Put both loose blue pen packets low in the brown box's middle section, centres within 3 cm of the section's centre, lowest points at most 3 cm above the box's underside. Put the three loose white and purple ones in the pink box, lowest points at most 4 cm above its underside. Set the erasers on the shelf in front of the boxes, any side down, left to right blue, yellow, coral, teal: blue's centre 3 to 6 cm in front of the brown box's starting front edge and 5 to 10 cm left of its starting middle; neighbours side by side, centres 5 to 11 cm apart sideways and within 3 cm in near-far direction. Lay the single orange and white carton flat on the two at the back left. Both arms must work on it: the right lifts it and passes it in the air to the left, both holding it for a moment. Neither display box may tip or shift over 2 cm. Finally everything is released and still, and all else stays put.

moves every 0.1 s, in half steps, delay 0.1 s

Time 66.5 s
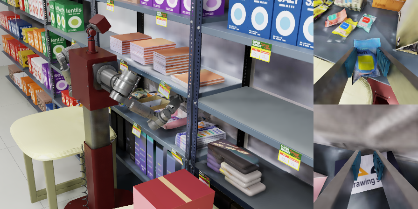C522 R581755814551569551571500429024e510708719 L442760889541573554580498441037e359731871

hold
L540514457499522502500e515502495
L607540369498562506500e542506487
L612540346499568504500e551506483
L553516418499532502500e525502490
L511502483500506500500
hold
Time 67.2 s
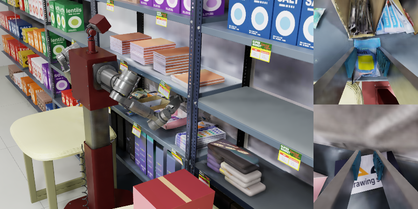C522 R581755814551569551571500429024e510708719 L460766866556575536555500416037e366731869

hold
hold
hold
L500500500500500500525
L500500500500500500525
L500500500500500500508
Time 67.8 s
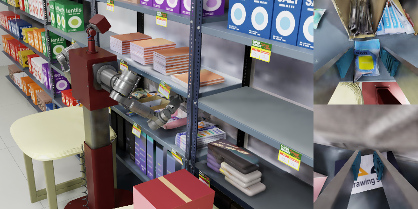C522 R581755814551569551571500429024e510708719 L460766866556575536555500416057e366731869

hold
hold
hold
L498488499
L495476497
L495474497
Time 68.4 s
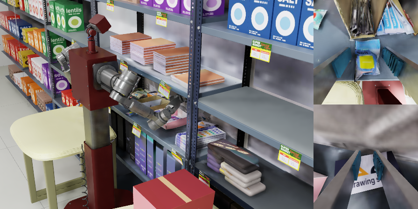C522 R581755814551569551571500429024e510708719 L459763867555575537555501416061e366731869

L497476498
L498488499
hold
hold
hold
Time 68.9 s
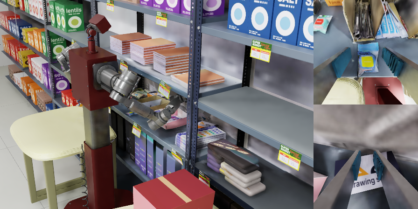C522 R581755814551569551571500429024e510708719 L458760867556574537555501416061e366731870

L497500512500504500500e488498511
L489502543503510499500e458488542
L479498577506518499500e428474570
L472482591508522495500e410462582
L471470584509518494500e415456571
L481476555506512494500e444466545
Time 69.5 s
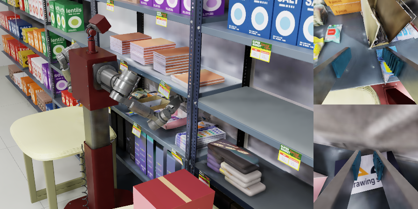C522 R581755814551569551571500429024e510708719 L455758882562572532542503410061e354726882

L491490521e476484518
L498498503
hold
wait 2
L495508516501500503500e495494508
L483522556498496506500e478474531
